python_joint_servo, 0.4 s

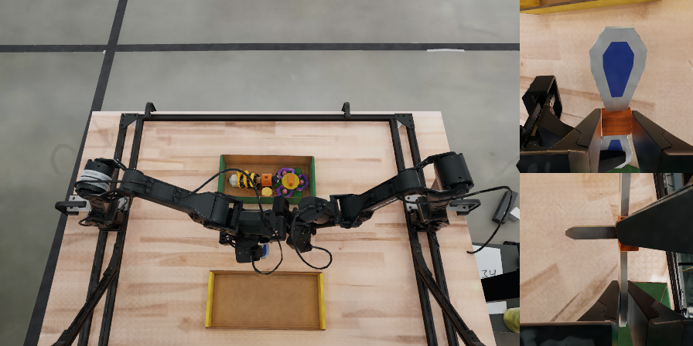R joints 6 106 41 33 5 -72, -26 -7 76, 1 86 -51, 26 49 83, 4. L joints -9 111 78 -30 -4 83, -66 5 92, -1 -46 -89, 3 89 -46, 20. Camera -301 6 1047, 41 1 -91, 0 -100 -1
right.servo_j([0.100, 1.857, 0.722, 0.579, 0.091, -1.262])
right.gripper.move(0.004)
left.servo_j([-0.157, 1.946, 1.362, -0.520, -0.066, 1.449])
left.gripper.move(0.020)

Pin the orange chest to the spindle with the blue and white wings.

right.gripper.move(0.017)
left.servo_j([-0.157, 1.945, 1.359, -0.515, -0.066, 1.449])
left.gripper.move(0.000)
